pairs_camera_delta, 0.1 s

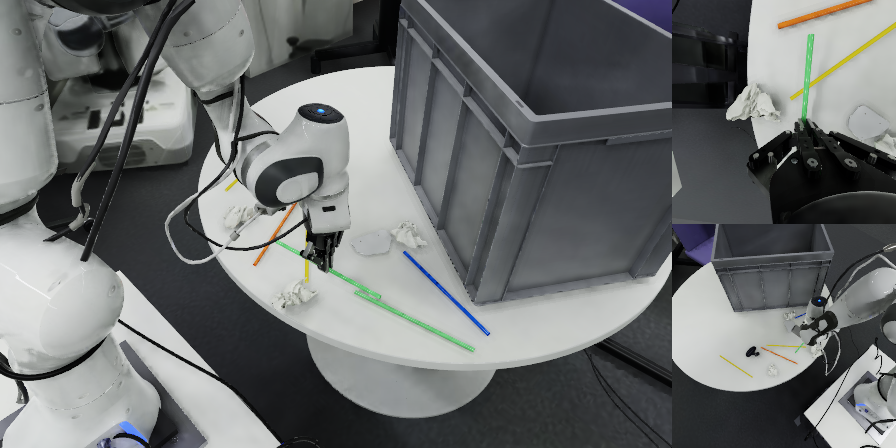R -21 82 961, 1 73 68, 56 -57 60, 7. Camera 773, -1 -73 -68

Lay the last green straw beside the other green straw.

position x=-1 y=-19 z=-20 rotation rx=-0.4 ry=+0.0 rz=+0.0 grip=-1
